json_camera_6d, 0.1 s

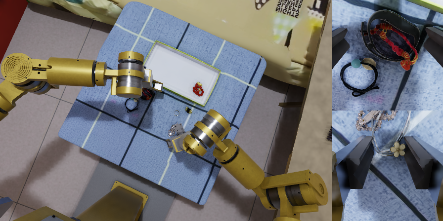R 50 102 1037, -5 5 100, 93 -36 7, 33. L -87 -82 1053, 0 12 99, 99 14 -2, 77. Camera 1057, 0 -15 -99
{"right": {"position": [0.050, 0.102, 1.037], "rotation": [-0.364, -0.931, 0.024, 0.930, -0.362, 0.066], "gripper": 0.033}, "left": {"position": [-0.087, -0.082, 1.053], "rotation": [0.137, -0.983, 0.122, 0.991, 0.136, -0.015], "gripper": 0.077}}

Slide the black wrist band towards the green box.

{"right": {"position": [0.050, 0.102, 1.037], "rotation": [-0.363, -0.931, 0.025, 0.930, -0.361, 0.066], "gripper": 0.018}, "left": {"position": [-0.087, -0.082, 1.053], "rotation": [0.138, -0.983, 0.122, 0.990, 0.137, -0.015], "gripper": 0.079}}
